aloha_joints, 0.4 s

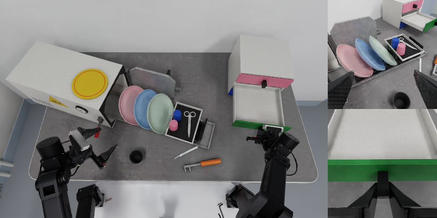R joints -38 66 32 -9 -24 -20, 288 -445 109, 74 -10 -66, -13 -99 0, 14. L joints 18 39 56 -58 55 37, 201 213 292, 64 -65 -41, -71 -70 0, 85. Camera -3 3 982, 42 0 -91, 0 -100 0
[0.322, 0.677, 0.969, -1.008, 0.955, 0.642, 0.97, -0.669, 1.153, 0.560, -0.163, -0.423, -0.343, 0.16]

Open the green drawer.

[0.322, 0.677, 0.969, -1.008, 0.955, 0.642, 0.98, -0.688, 1.128, 0.558, -0.209, -0.436, -0.372, 0.09]
